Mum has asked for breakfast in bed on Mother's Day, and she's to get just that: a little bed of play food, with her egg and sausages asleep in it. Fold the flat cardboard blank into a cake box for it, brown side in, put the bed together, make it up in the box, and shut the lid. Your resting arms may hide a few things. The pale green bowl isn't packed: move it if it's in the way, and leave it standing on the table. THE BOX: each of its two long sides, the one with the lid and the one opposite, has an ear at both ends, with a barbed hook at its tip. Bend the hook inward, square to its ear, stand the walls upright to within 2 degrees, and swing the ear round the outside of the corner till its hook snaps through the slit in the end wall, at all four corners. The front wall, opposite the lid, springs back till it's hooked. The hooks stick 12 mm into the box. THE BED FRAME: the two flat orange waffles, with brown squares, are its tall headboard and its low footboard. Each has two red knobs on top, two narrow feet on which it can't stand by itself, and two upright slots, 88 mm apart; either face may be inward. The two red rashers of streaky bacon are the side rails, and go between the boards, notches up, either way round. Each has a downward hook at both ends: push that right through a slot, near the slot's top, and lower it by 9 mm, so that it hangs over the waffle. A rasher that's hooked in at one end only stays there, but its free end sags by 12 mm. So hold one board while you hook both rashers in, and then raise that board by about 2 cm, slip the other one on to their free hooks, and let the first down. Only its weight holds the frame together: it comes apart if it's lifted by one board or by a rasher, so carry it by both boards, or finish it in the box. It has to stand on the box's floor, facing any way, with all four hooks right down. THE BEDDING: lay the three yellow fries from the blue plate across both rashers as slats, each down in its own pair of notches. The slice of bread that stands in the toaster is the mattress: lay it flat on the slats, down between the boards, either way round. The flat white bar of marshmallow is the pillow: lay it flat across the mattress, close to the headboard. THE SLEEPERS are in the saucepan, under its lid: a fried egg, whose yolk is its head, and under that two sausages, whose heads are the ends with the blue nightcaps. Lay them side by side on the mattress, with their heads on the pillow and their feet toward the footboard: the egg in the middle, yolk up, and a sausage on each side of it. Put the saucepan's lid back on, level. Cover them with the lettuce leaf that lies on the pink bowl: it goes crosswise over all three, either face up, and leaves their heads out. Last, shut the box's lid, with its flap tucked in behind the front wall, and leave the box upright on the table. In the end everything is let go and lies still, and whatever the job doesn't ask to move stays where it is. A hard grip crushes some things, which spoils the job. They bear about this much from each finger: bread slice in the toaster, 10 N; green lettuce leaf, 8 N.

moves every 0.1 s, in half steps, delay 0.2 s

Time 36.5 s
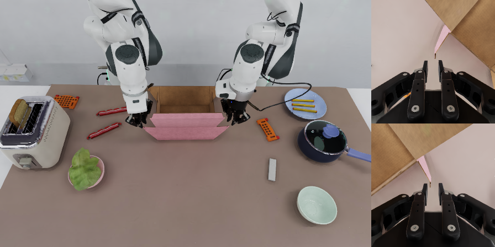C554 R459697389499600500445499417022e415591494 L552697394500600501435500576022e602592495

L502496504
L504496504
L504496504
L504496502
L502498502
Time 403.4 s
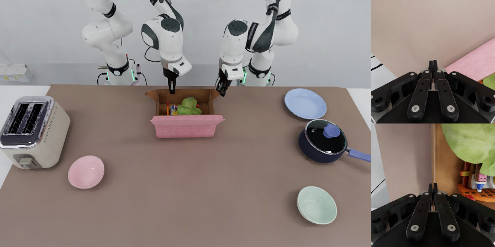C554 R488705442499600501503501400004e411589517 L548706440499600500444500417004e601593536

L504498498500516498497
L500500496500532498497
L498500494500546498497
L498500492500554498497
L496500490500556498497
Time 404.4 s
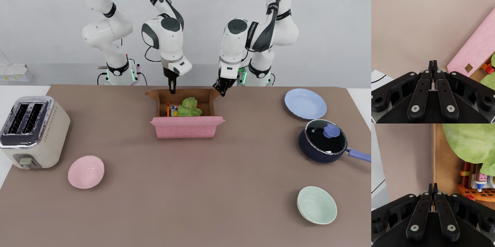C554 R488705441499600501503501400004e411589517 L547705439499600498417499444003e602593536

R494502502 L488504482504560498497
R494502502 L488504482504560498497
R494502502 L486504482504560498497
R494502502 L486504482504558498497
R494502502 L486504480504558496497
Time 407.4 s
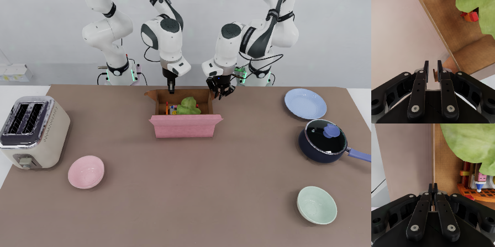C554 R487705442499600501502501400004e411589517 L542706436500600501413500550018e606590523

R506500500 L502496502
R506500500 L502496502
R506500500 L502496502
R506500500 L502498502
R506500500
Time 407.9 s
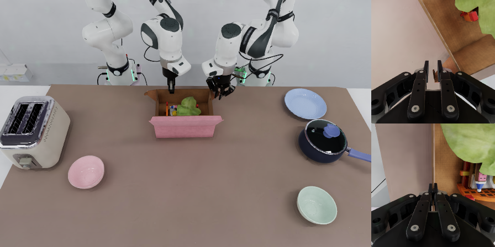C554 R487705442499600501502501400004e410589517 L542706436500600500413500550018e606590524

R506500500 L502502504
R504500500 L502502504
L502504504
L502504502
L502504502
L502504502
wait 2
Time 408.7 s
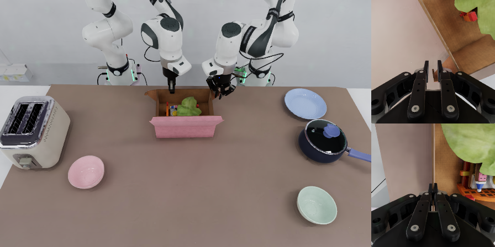C554 R487705442499600501503501400004e410589518 L543706436500600500413500549018e606591524

hold
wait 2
L498472500500496502500
L498446498500492502500
L496432500500476502500
L492426500502460502500
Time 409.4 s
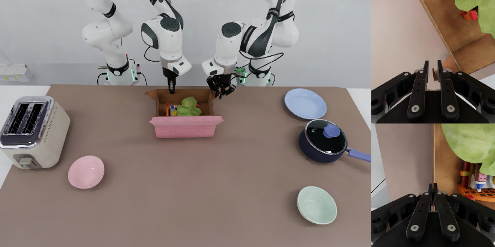C554 R487705442499600501503501400004e410589518 L543705436500600500412500548018e606591525

L488438500504450504500
L484450502504446504500
L480466502504446504500
L476474504504446504500
L474480506506446504540
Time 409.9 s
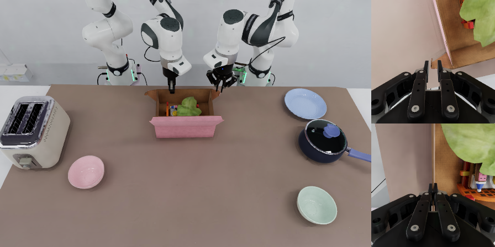C554 R487705442499600501503501400004e410589518 L542694437500600498402500520018e608592532

L474482506506444502540
L474484508506444502540
L474488508506444502538
L474492508504446504526
L476496508504446504514
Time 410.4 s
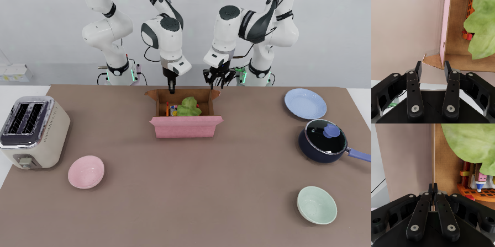C554 R487705442499600501503501400004e410589518 L538693439500600498401500483056e606592534

L476504506504446502500
L478508506504446502500
L482506502504462504500
L484508498504472504500
L486510494504476504500
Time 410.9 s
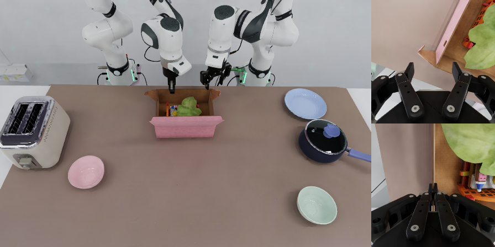C554 R487705442499600501503501400004e410589518 L535694441501600498412500452070e604593535

L486516494504478504500
L484520496504478504500
L484524496504478504500
L484522494504482506500
L484516494506490506500
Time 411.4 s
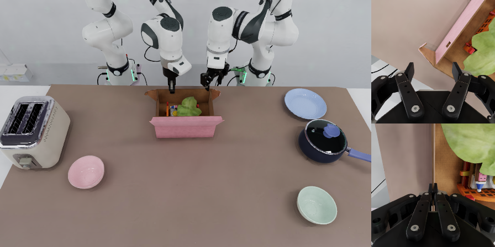C554 R487705442499600501503501400004e410589518 L535696442502600498420501439070e602593535

L484512492506494506500
L484510492506498506500
L482508492504498506500
L482508492504500506500
L484508494504500504500
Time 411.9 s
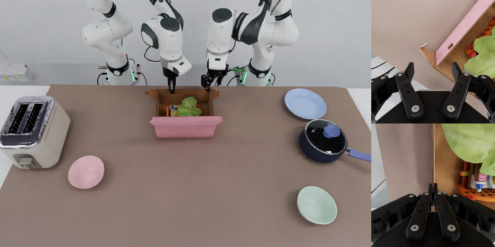C554 R487705442499600501503501400004e410589518 L535697442502600498423500436070e602593535

L488506494
L490502496
L492496496
L494492498
L496492500
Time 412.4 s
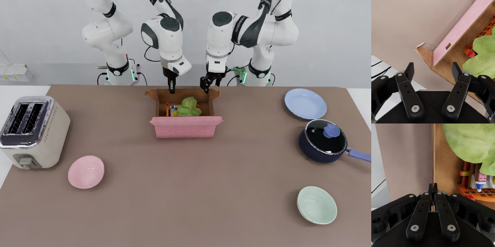C554 R487705442499600501503501400004e410589517 L534699441500600500424500435070e601592532

L500496502
L504498502
L504500502
L506500502
L506500502
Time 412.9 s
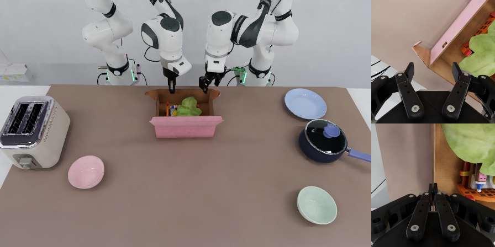C554 R487705442499600501503501400004e410589517 L533698441500600500424500436070e601592532

L504500502
L504500502
L504498502
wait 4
L502514500500502500500
L500530498500504500500
L500532498
L500542498500504500500
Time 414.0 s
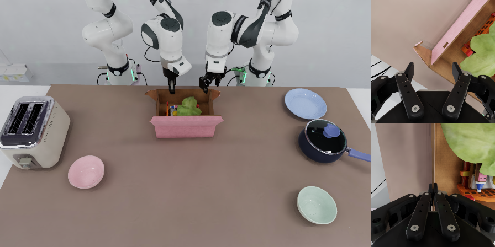C554 R487705442499600501503501400004e411589517 L533699441500600500423500436070e601592531

L498546494
L498548492498504502500
L498542492
L498532494
L498522494
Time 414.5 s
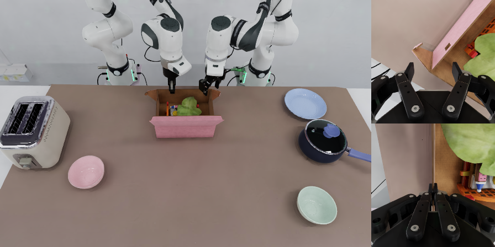C554 R487705442499600501503501400004e411589517 L533704441500600502422501438070e600592529

L498518494
L498516494
L498516492496516500500
L500514492496530500500
L502510490498542500500
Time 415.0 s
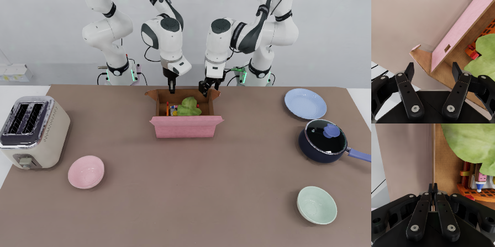C554 R487705442499600501503501400004e411589517 L533705441500600501420500440070e600592528

L502506490498546498500
L502504488498548498500
L502504488498548498500
L498500488498548500500
L498496488498548500500
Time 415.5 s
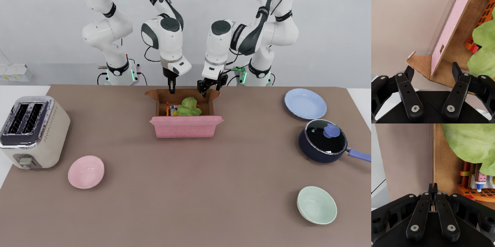C554 R488705442499600501502501400004e411589517 L533706440500600500406500465070e600591527

L498492486500548500500
L498490484498548500500
L496490486500534500500
L496492488500520500500
L494494490500508498500
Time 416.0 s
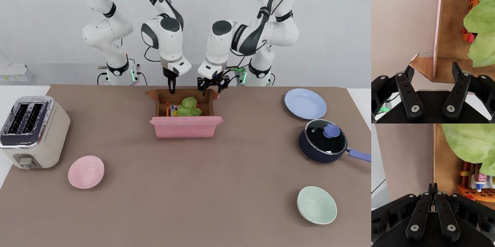C554 R488705442499600501502501400004e411589517 L534706439499600500400499491070e601591526

L494494490
L494494492500502498460
L494496494500502498460
L494496496500502500460
L490500502502500500460
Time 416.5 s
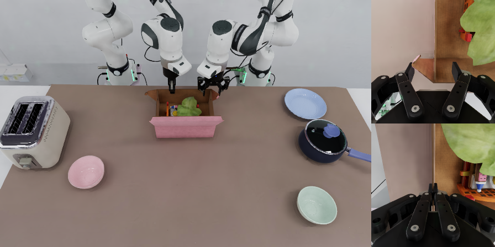C554 R487705442499600501502501400004e411589517 L535705438500600499400500497054e601591525

L492500504502500500462
L496500502500498500472
L498498502500498500487
L500498502500496500494
L500498502500498500494
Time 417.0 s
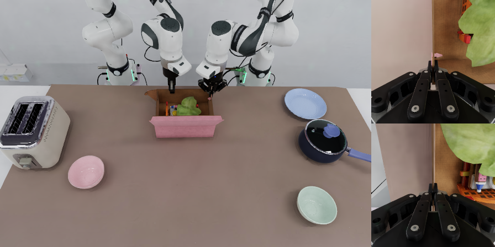C554 R487705442499600502502502400004e411589517 L533705438500600500400500498006e602591523

L500498502500498500494
hold
hold
hold
hold
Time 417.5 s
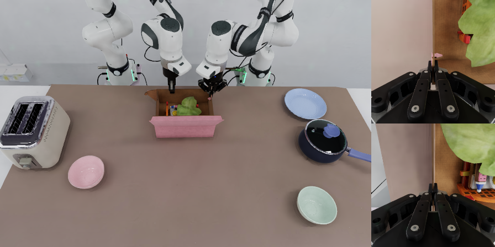C554 R487705442499600502502502400004e411589517 L533705438500600500400500498006e602591523

hold
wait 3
R502500498498500498524
R502500498498500498524
R502500498498500498524
R496502504500500502513
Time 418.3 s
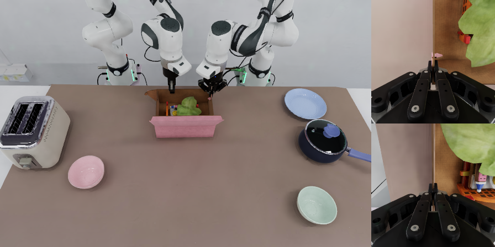C554 R488705441500600500502500400015e411589517 L533705438500600500400500497006e602591523

R492504506
R492504506
R492504506
R492504506
R492502504
R494502502
R496500500
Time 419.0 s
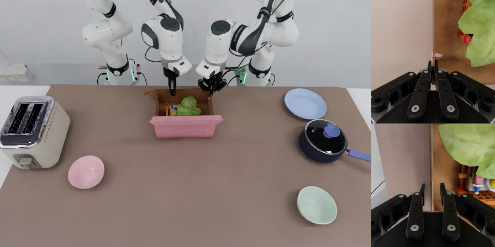C554 R488705442500600500503500400028e411589517 L533705438500600500400500497006e602591523

R496464500
R498428498
R492404494500492500500
R484390490500482498500
R452410482500466498500
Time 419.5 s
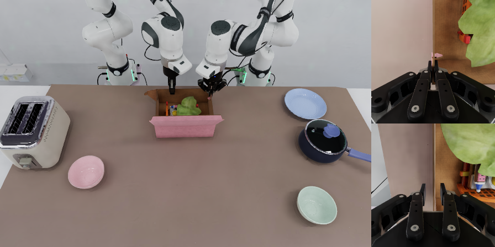C554 R488701442498600502503502400028e409589519 L533705438500600500400500497006e602591523

R426436476502456498500
R434464480502464498500
R426484482504466500500
R418496484504462500500
R420502486504464500500
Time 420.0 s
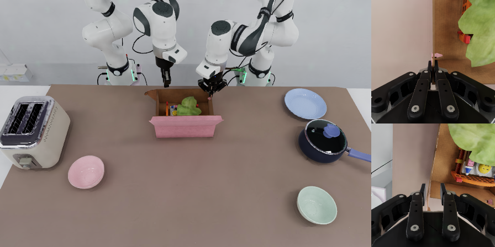C554 R479689439497600503523503403028e404589524 L533705438500600500400500498006e602591523

R416506490504464500500
R420508494502466498500
R426508500502468498500
R436508502500472496500
R450508504498474494494
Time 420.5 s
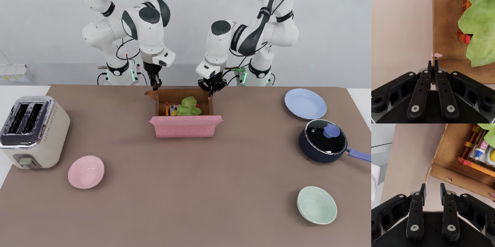C554 R465692436494600506543508410028e401590525 L533705438500600500400500497006e602591523

R462510504494476492494
R470510502492480490494
R476510502490482490500
R478510500490484490500
R478508500490484490500
